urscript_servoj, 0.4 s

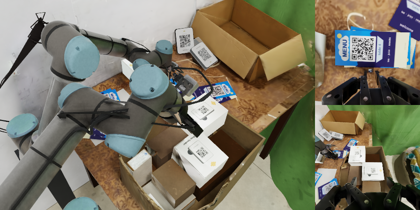R joints -71 -55 -111 -77 83 -164, 379 -269 431, 47 2 -88, 2 -100 -1, 88. L joints -85 -122 -96 -53 90 -180, 634 139 26, -3 0 -100, 8 -100 0, 26. Camera -18 -615 1126, 41 50 -76, 77 -63 0
servoj([-1.2463, -0.9513, -1.9372, -1.3512, 1.4445, -2.8684]) # right
rq_move(0) # right
servoj([-1.4874, -2.1302, -1.6820, -0.9271, 1.5730, -3.1419]) # left
rq_move(178) # left

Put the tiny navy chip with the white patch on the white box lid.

servoj([-1.4843, -2.1276, -1.7028, -0.8839, 1.5734, -3.1387]) # left
rq_move(179) # left
